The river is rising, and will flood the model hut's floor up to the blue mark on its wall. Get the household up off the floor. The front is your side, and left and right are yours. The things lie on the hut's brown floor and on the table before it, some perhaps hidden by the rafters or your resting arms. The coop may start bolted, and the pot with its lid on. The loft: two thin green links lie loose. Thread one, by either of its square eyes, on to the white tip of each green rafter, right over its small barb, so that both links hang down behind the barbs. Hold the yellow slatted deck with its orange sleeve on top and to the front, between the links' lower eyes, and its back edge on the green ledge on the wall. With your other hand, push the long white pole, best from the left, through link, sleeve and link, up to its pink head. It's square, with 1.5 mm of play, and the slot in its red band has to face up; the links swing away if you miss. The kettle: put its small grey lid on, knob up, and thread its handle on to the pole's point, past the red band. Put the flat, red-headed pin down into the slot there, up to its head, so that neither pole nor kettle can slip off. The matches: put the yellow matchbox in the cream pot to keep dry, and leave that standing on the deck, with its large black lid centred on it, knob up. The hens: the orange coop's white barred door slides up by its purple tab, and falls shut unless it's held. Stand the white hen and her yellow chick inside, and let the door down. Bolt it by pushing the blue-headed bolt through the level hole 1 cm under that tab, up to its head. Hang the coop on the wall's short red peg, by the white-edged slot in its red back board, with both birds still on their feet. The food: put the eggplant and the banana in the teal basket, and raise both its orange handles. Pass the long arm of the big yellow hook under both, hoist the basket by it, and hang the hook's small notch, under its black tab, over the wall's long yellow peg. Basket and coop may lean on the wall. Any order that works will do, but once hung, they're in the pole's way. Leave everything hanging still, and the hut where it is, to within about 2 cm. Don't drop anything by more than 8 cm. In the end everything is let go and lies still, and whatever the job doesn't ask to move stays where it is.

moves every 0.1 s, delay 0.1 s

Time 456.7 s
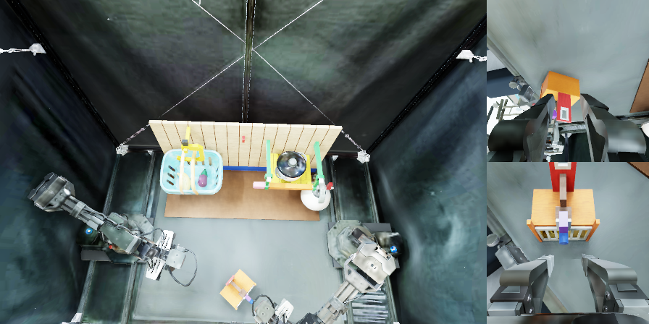C564 R524782243454576546431503427037 L453757280548587488528498596027

R503489493
R501491494
R501491494
R501490495
R501490494
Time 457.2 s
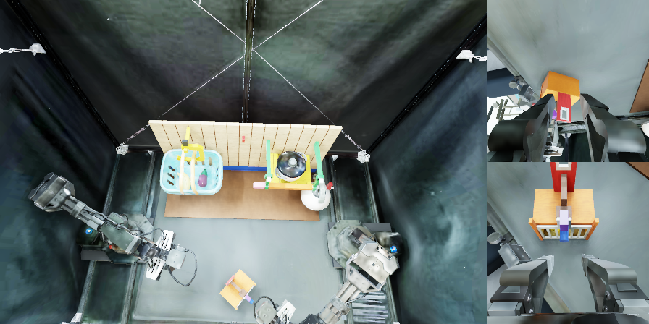C564 R524780242454576546432502427037 L453757280548587488528498596027

R501493495
R501496497
R500498498
hold
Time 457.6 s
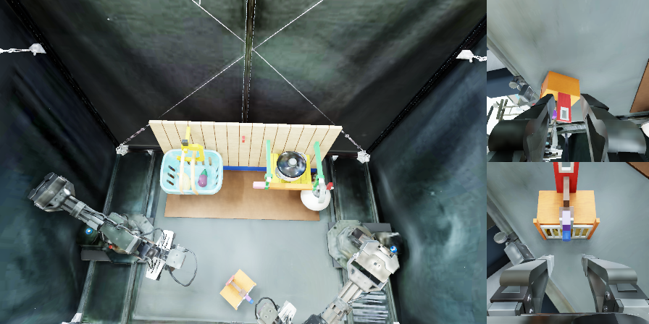C564 R525779241452576544432501426037 L453757280548587488528498596027

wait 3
R486496511502500503500
R456487535507501509500
R432479558512501514500
R435481563512503513500
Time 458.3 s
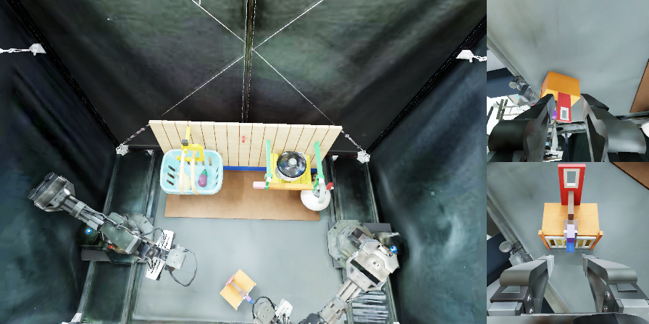C564 R517775245446570546434499425037 L453757280548587488528498596027

R462494542509502507500
R485502516505501502500
R497507501
R499507500
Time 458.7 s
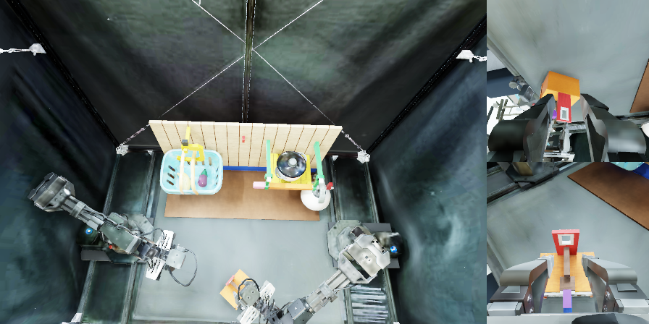C564 R504770259442561553432498427037 L453757280548587488528498596027

R499508500
R499508500
R500506500
R500503500
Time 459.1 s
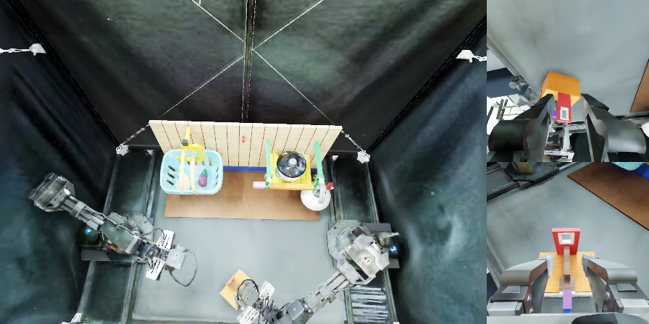C564 R504771259442561554432500427037 L453757280548587488528498596027

hold
hold
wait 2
R497511502
R491531508
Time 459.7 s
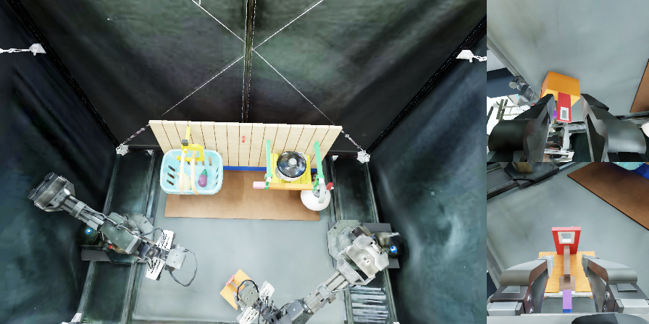C564 R504772259442561554432500427037 L453757280548587488528498596027

R489539511
R494528513
R497513512
R500505510
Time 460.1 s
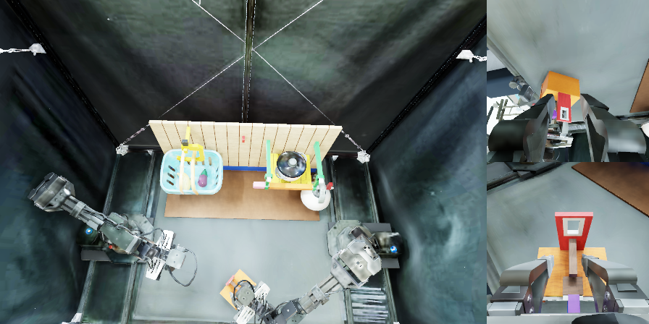C564 R501781259441561553433500426037 L453757280548587488528498596027

R501504508
R502504508
R501503508
R500502506
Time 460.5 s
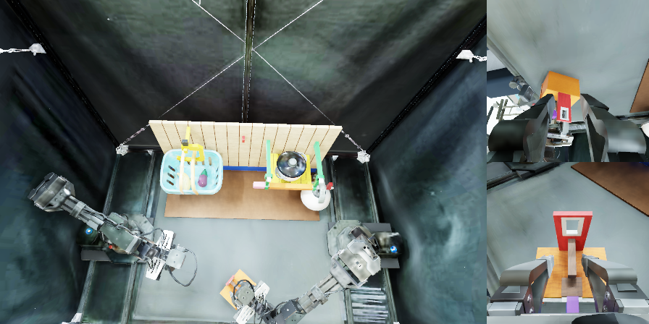C564 R501782260441561553433500426037 L453757280548587488528498596027

R500502505
R501501503
hold
hold
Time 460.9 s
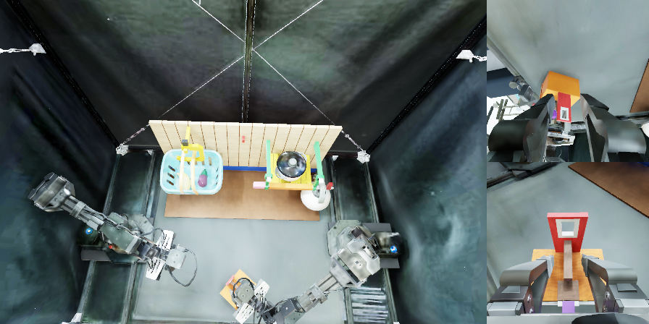C564 R501782261442561554432500427037 L453757280548587488528498596027

hold
R500499500499500500463
R500499500500500500463
R500499500500499500477
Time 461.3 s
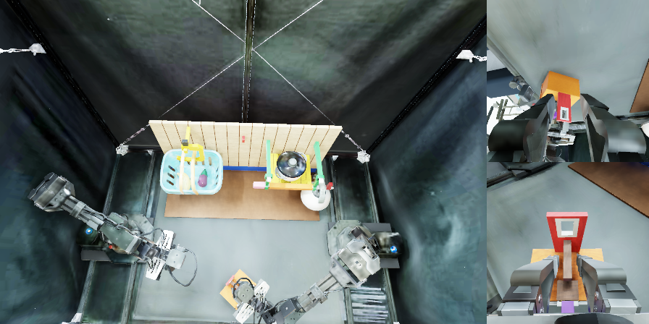C564 R501782261442561554432501427016 L453757280548587488528498596027

R500499500499500500491
R500499500499500500491
R500499500500500500491
R500493500
R500487500
R500484500
R498480499
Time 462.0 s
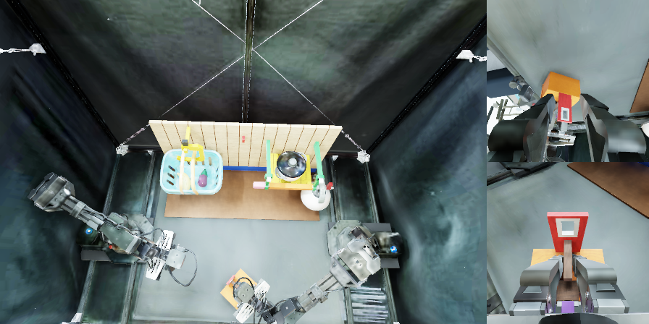C564 R502782262443561554432501427010 L453757280548587488528498596027

R497475498
R496474497498499503491
R495477496498499504491
R495482496499500504491
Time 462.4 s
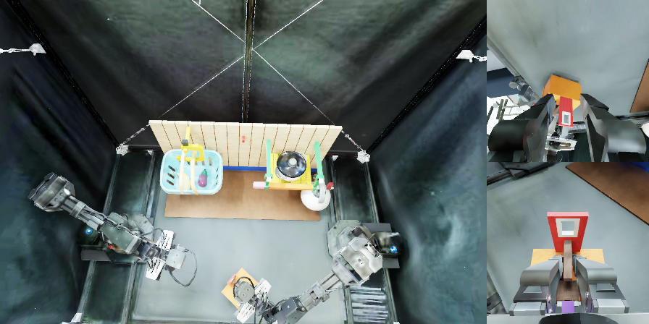C564 R503779262444562555432503427010 L453757280548587488528498596027

R495485497499500503491
R495487496499499503491
R495488496499499503491
R495487496499499503491
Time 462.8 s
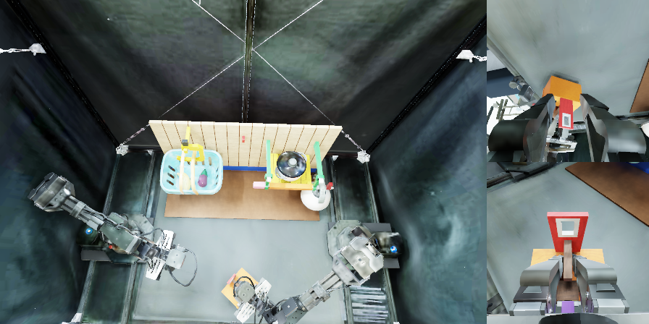C564 R503778262444562555432503427010 L453757280548587488528498596027

R495488496499499503491
R497492498
R499496499
R499498499
